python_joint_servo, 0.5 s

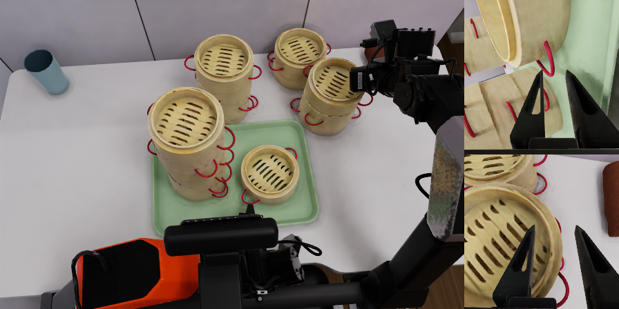R joints -2 105 -83 21 9 -9, 449 -330 156, 75 10 -65, 14 -99 1, 35. L joints -83 125 -75 16 59 29, 181 -51 43, 85 -13 -50, -49 13 -86, 20. Camera -31 -15 832, 41 -1 -91, -7 -100 -2
right.servo_j([-0.043, 1.828, -1.454, 0.372, 0.149, -0.160])
right.gripper.move(0.035)
left.servo_j([-1.442, 2.189, -1.303, 0.273, 1.034, 0.513])
left.gripper.move(0.020)

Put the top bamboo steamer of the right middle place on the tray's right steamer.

right.servo_j([-0.038, 1.862, -1.394, 0.289, 0.146, -0.155])
right.gripper.move(0.000)
left.servo_j([-1.393, 2.199, -1.253, 0.143, 1.015, 0.596])
left.gripper.move(0.000)
